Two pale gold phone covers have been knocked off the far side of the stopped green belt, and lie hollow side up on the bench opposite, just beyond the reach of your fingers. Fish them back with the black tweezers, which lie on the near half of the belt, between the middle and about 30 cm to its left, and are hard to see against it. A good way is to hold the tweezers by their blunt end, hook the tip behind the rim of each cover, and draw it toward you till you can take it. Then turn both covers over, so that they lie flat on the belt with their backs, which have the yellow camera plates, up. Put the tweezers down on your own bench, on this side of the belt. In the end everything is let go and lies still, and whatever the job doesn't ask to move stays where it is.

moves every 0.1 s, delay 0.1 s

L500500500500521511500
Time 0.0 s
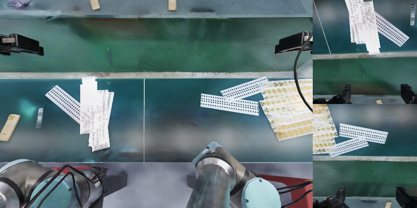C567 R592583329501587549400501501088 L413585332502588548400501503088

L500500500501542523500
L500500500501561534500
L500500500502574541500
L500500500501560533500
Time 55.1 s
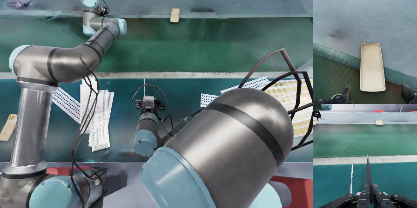C567 R495673339505558581600500494009 L403683491475577559592500539087

R500498499
hold
hold
hold
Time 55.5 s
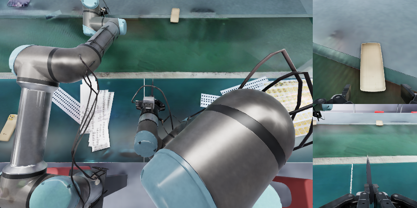C567 R495673339505558581600500494009 L403683491475577559592500539087

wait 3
R500506500
R500512500
R500518500
R500521500
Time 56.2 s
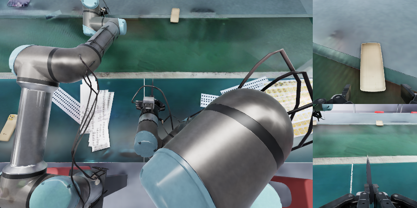C567 R495674339505558581600500494009 L403683491475577559592500539087

R500523500
R500524500
R500524500 L498503504500500500494
R500525500 L495505509500500500494
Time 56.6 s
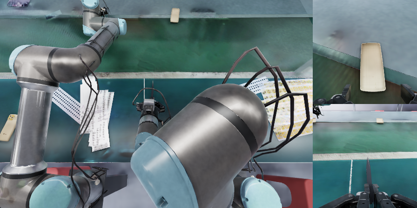C567 R495679339505558581600500494009 L403683491475577559592500539087

R500525500 L493508513500500500494
R500525500 L491512516
R500520500 L490514516
R500515500 L490515516
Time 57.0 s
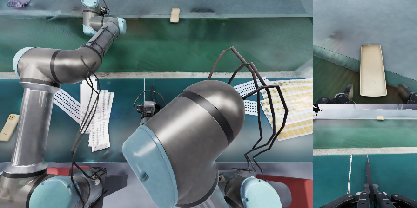C567 R495685339505558581600500494009 L401685495475576559592500539081

R500511500 L492515513
R500508500 L494515509
R500506500500500500540 L496512506500500500460
R500504500500500500540 L498508503500500500460
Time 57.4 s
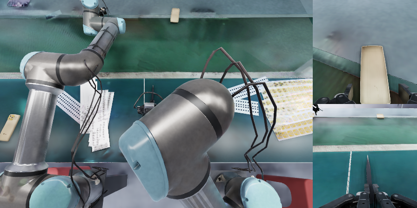C567 R495687339505558581600500494009 L399688498475576559592500539081

R500503500500500500540 L499505501500500500460
R500502500500500500540 L499503501
R500502500500500500540 L499502500499500500460
R500501500500500500540 L499502500500500500460
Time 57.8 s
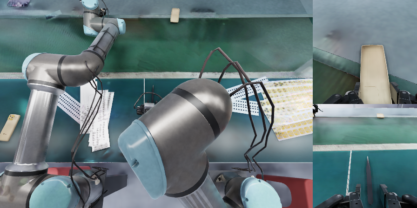C567 R495688339505558581600500494049 L399689498475576560592500539052

R500501500500500500539 L500502500499500500460
R500500500500500500539 L500502500500500500460
R500500500500500500527 L500502500500500500460
R500500500500500500513
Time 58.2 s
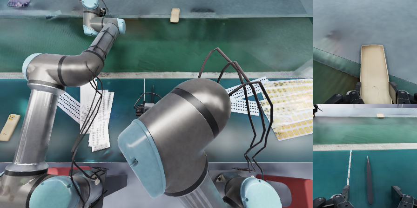C567 R495688339505558581600500494087 L399689498475576559592500539052

hold
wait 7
R500495500 L500496499
R500489500 L500491499
R500484500 L500486499
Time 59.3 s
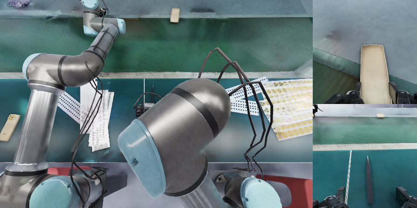C567 R495688339505558581600500494088 L399689498475576560592500539052

R501480500 L500482499
R501479500 L500477500
R501478500 L500474501
R501479500 L500479501
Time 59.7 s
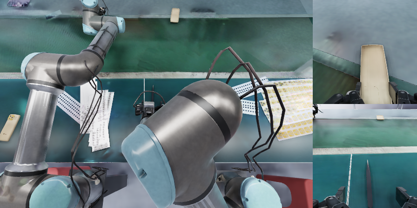C567 R495683339505558581600500494088 L399686498475577559592500539052

R500480500 L500484501
R500483500 L501488501
R500484500 L501490501
R500486499 L501493501
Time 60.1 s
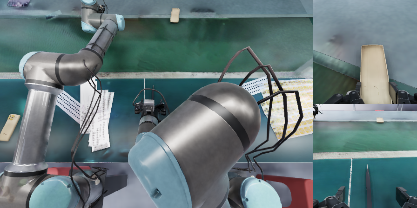C567 R495678339505558581600500494088 L399683498475577559592500539052

R501487499 L501495500
R501488499
R500489499
R500490500 L500502500
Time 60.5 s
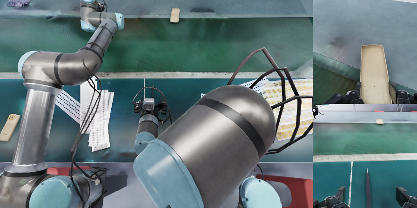C567 R495676339505558581600500494088 L399681498475576559592500539052

R500491500 L500503500
R500492500 L500503500
R500493500 L500503500
R500493500 L500503500
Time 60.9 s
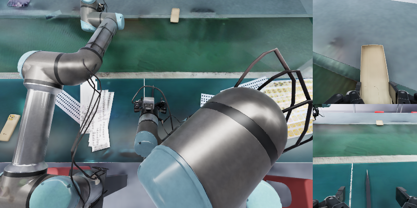C567 R495674339505558581600500494088 L399681498475576560592500539052

R500494499 L500503500
R501495499 L500503500
R501495499
R501495499
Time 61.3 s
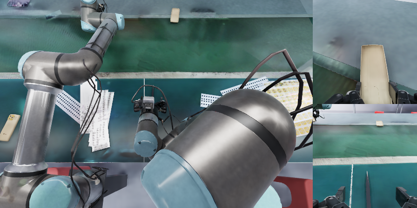C567 R495672339505558581600500494088 L399682498475576560592500539052

R500495500
R500496500
R500496500
R500496500
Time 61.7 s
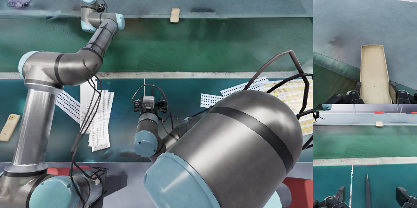C567 R495671339505558581600500494088 L399682498475577559592500539052

R500495500
R500495500
R500495500
R500496500
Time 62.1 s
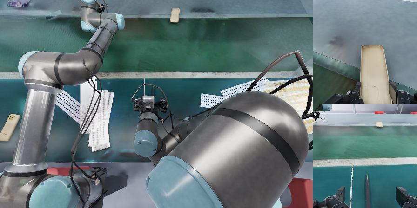C567 R495670339505558581600500494088 L399682498475577559592500539052

R500497500
R500498500
hold
hold
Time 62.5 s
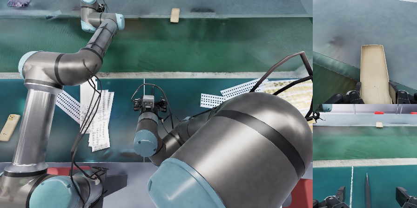C567 R495669339505558581600500494088 L399682498475577559592500539052

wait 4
R499501502
R494503510499500504500
R487507522497501508500
R479512537496503514500
R471516553494504521500
R465518570492505527500
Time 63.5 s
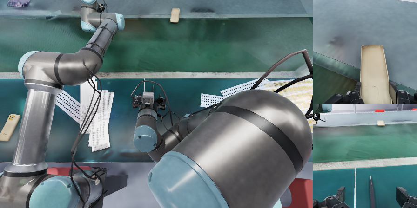C567 R492671344501560580599508493088 L399682498475576559592500539052

R462518585491506532500
R462517599490507537500
R465514611489508540500
R472510621488509544500
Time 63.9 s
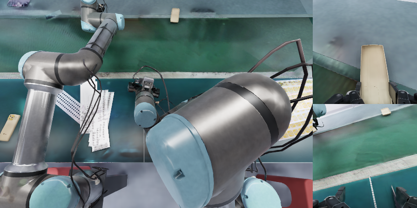C567 R482675365487564576593534486088 L399682498475576559592500539052

R481505629487509546500
R489502601490507536500
R498497603489507537500
R508492605489506538500
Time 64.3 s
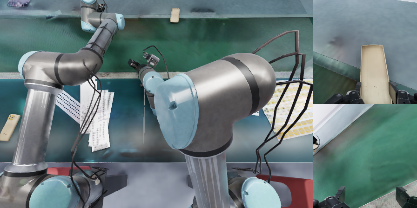C567 R478676393470564571575562476088 L399682498475576559592500539052

R519486613488506541500
R531480618487506544500
R544475615487505544500
R555471608487504543500
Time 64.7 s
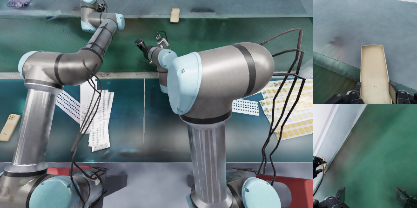C567 R482673420452557567548581465088 L399682498475576559592500539052

R564468597488503541500
R569467585489502538500
R571467572490501534500
R569470559491500529500
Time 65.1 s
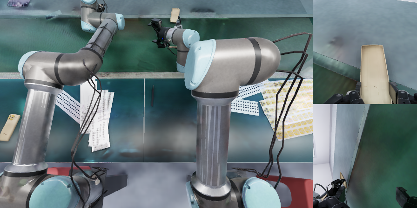C567 R497665444437544563518588456088 L399682498475576559592500539052

R563474546492499525500
R553479534494499519500
R540485523496499514500
R526491514497499509500
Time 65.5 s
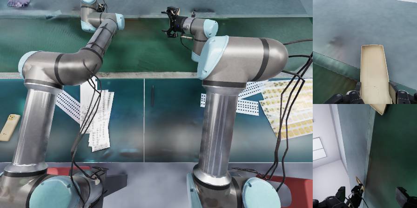C567 R510659453429535561502587452088 L399682498475576559592500539052

R515496508498499505500
R508499504
R504500502
R502501501
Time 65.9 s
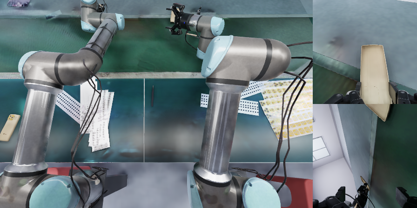C567 R515657456426532560498587450088 L399682498475576559592500539052

R501502501
R501502501
hold
hold
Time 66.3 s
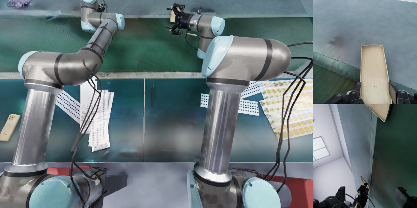C567 R515657456426532559497586450088 L399682498475576559592500539052

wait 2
L503500500500500499490
L512499501502499496490
L527498502504498490490
L545497502507498483490
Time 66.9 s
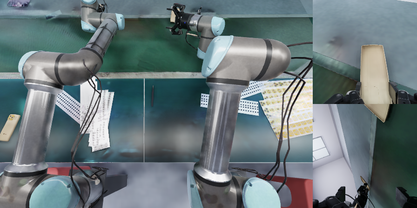C567 R515657456426532559497586450088 L401682498476577560592498539052

L564494502510497476490
L582491500512497468490
L598487495512496462490
L611483489511497456490
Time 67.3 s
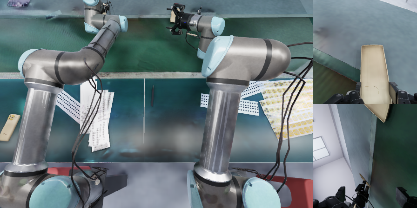C567 R515657456426532559497586450088 L417681499491575566588475540052

L621478481510497452490
L629473471507499448490
L600477474505500460490
L601473466502501459490
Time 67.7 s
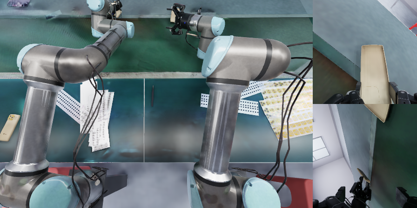C567 R515657456426532559497586450088 L445676494518567572570440539052

L602469456499503458490
L609464444497505454490
L587470453497505463490
L586468444495506463490
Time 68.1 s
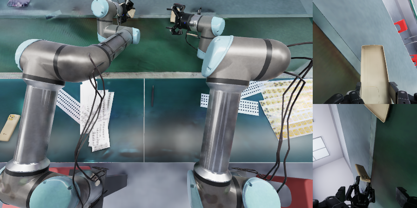C567 R515657456426532559497586450088 L470669484542557571546420538052

L584466437492508463490
L584464428490509463490
L581463423488511464490
L573465423488511467490
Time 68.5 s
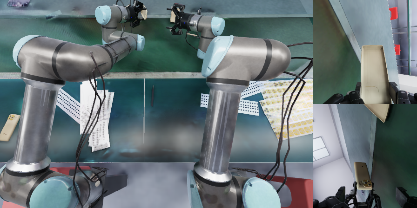C567 R515657456426532559497586450088 L490661469562545564522412541052

L561469428488511472490
L548474439490509477490
L534481454492507484490
L521487469495505490490
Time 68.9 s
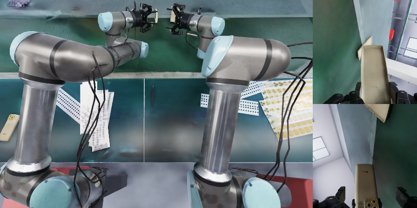C567 R515657456426532559497586450088 L504654453576535554506413548052

L512492482497503494490
L506495490499502497490
L503497495
L501498498
